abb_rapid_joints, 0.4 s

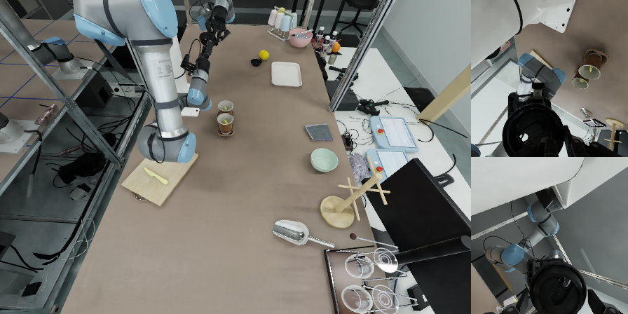R joints 8 -66 98 37 86 305, 215 -25 413, 12 90 43, 48 -43 76, 88. L joints -28 -116 -123 -140 -121 -217, 250 -5 403, -9 -87 -49, 87 16 -46, 17. Camera 413 -1070 914, -3 57 -82, 100 6 1
T_ROB_R: MoveAbsJ [7.8,-66.3,97.8,37.1,85.9,304.9], vmax, fine, tool0;
T_ROB_R: g_MoveTo 87.6;
T_ROB_L: MoveAbsJ [-27.6,-116.4,-123.2,-139.6,-120.6,-216.6], vmax, fine, tool0;
T_ROB_L: g_MoveTo 16.7;

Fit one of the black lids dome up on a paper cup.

T_ROB_R: MoveAbsJ [7.9,-66.0,97.7,36.9,86.0,305.0], vmax, fine, tool0;
T_ROB_R: g_MoveTo 87.3;
T_ROB_L: g_MoveTo 0.0;
